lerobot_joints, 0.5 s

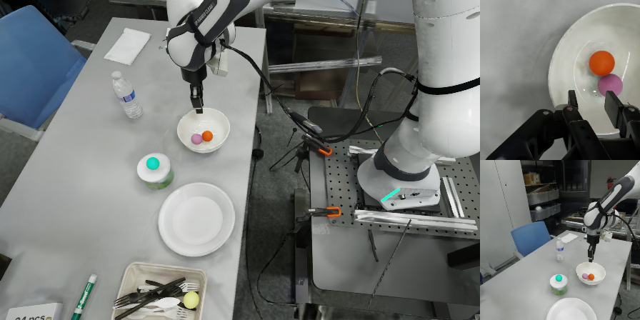R joints -24 33 2 -109 10 137 -38, 569 -205 72, -3 17 -99, -13 98 17, 35. Camera 378 403 776, 5 -51 -86, -100 -9 0
{"j1.pos": -24.1, "j2.pos": 33.3, "j3.pos": 2.0, "j4.pos": -109.0, "j5.pos": 10.2, "j6.pos": 136.9, "j7.pos": -37.9, "grip.pos": 40}

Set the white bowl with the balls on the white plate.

{"j1.pos": -32.0, "j2.pos": 42.3, "j3.pos": 4.2, "j4.pos": -98.5, "j5.pos": 14.5, "j6.pos": 129.3, "j7.pos": -46.6, "grip.pos": 41}
